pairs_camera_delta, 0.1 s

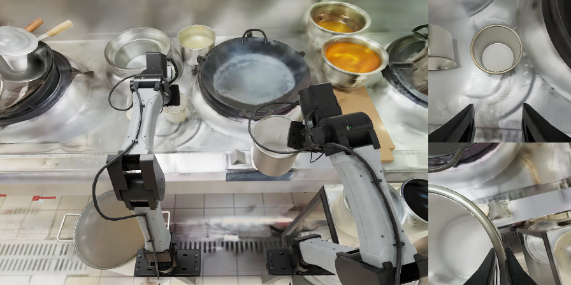R 242 -10 661, 13 3 99, 98 17 -13, 9. L -163 -152 851, -2 -4 100, 100 -7 2, 43. Camera 859, -3 -56 -83

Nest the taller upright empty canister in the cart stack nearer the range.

R: position x=+37 y=+18 z=+0 rotation rx=-2.8 ry=+6.4 rz=+5.2 grip=-9 | L: position x=-20 y=-6 z=+31 rotation rx=+0.2 ry=-0.1 rz=-0.2 grip=+1
